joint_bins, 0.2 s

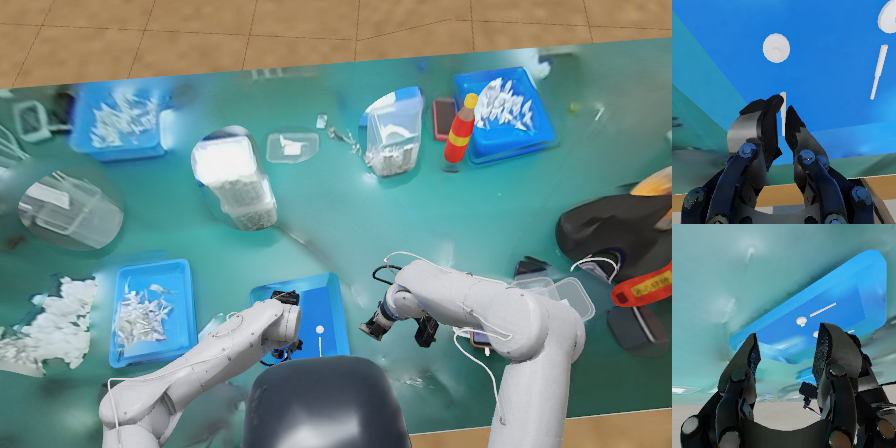R joints 28 -73 -66 -87 -153 18 -22, 427 -122 117, 0 32 -95, -85 50 17, 49. L joints 31 -69 -12 -76 22 41 -72, 400 97 38, 1 0 -100, -20 -98 -1, 1. Camera 75 -23 1335, 46 -2 -89, -6 -100 -1

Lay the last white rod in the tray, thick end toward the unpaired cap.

128 128 128 128 128 128 128 106 134 123 121 135 126 145 134 0
